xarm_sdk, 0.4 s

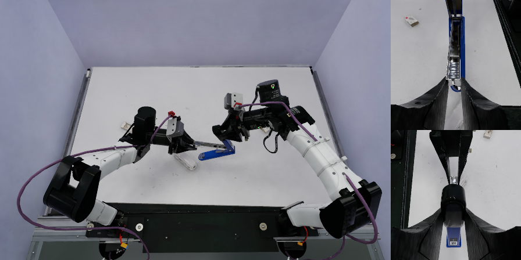R 246 -68 257, 5 92 -40, 100 -7 -2, 30. L 250 22 159, -5 -99 -16, -100 6 -3, 16. Camera -157 10 951, 51 1 -86, -1 -100 -1
right.set_servo_cartesian([245.5, -67.5, 257.4, -176.9, -66.5, 83.4])
right.set_gripper_position(276)
left.set_servo_cartesian([249.7, 21.7, 159.1, -171.2, -80.6, -102.0])
left.set_gripper_position(150)

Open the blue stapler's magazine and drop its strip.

right.set_servo_cartesian([245.7, -67.6, 257.5, -177.0, -66.5, 83.5])
right.set_gripper_position(0)
left.set_servo_cartesian([249.0, 24.6, 142.9, -184.4, -79.7, -88.5])
left.set_gripper_position(103)
